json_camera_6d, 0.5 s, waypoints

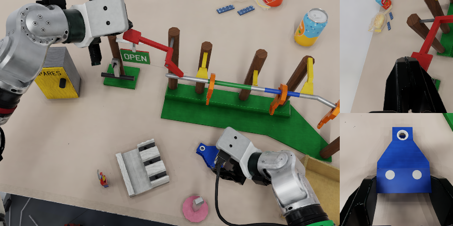R 116 108 676, -54 5 84, 53 -75 39, 52. L -76 -157 527, 66 -24 72, 16 97 17, 0. Camera 662, 0 -46 -89
{"right": {"position": [0.116, 0.108, 0.676], "rotation": [-0.648, -0.659, -0.382, 0.535, -0.751, 0.388], "gripper": 0.052}, "left": {"position": [-0.076, -0.157, 0.527], "rotation": [0.737, -0.004, -0.676, 0.162, 0.972, 0.172], "gripper": 0.000}}

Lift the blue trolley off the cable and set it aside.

{"right": {"position": [0.115, 0.109, 0.675], "rotation": [-0.648, -0.658, -0.383, 0.533, -0.752, 0.388], "gripper": 0.068}, "left": {"position": [-0.076, -0.157, 0.527], "rotation": [0.736, -0.003, -0.676, 0.162, 0.972, 0.172], "gripper": 0.000}}
